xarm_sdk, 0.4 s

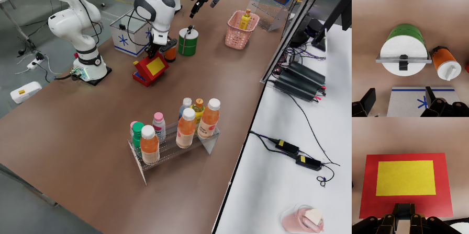R 332 -366 180, -33 6 -94, -19 -98 0, 19. L 409 23 279, -37 1 -93, 4 -100 -2, 80. Camera 867 -1152 877, -24 54 -81, 88 47 5
right.set_servo_cartesian([331.8, -366.1, 180.3, -179.9, 19.6, -10.7])
right.set_gripper_position(187)
left.set_servo_cartesian([408.8, 22.8, 279.1, -178.5, 21.8, 2.9])
left.set_gripper_position(780)

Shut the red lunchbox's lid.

right.set_servo_cartesian([285.4, -364.5, 178.4, -180.1, 12.8, -10.4])
right.set_gripper_position(0)
left.set_servo_cartesian([408.8, 22.8, 279.3, -178.5, 21.8, 2.9])
left.set_gripper_position(775)
